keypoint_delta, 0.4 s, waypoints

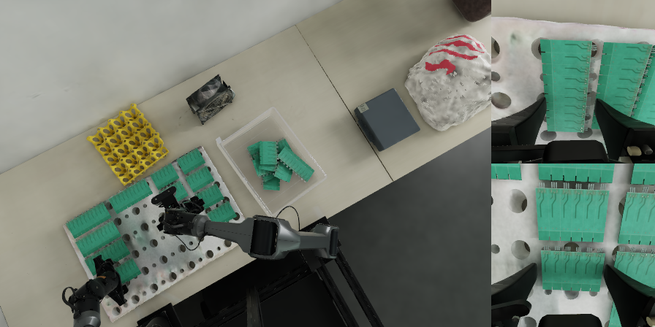R -206 1059 0, -8 99 11, 85 1 52, 92. L -410 1052 -202, -3 100 6, -52 -7 85, 66. Camera 1111, 0 99 15, 100 0 0

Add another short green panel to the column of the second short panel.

R546463566494497525513504456 L490470495535502503467497488
